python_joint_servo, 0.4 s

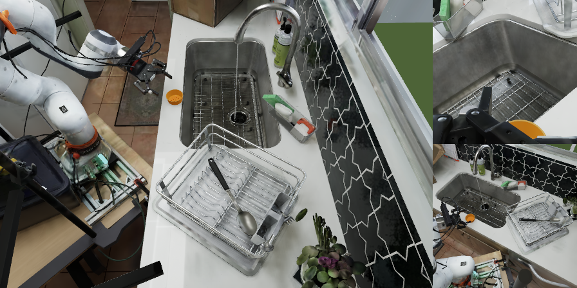R joints -7 -30 25 -166 -68 114 -29, 351 -128 347, 25 -91 -33, -95 -16 -27, 88. Camera -94 -852 1127, 41 40 -82, 70 -72 0
arm.servo_j([-0.124, -0.520, 0.436, -2.905, -1.194, 1.987, -0.507])
arm.gripper.move(0.088)

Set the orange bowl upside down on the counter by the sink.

arm.servo_j([-0.058, -0.330, 0.600, -2.934, -1.322, 1.939, -0.523])
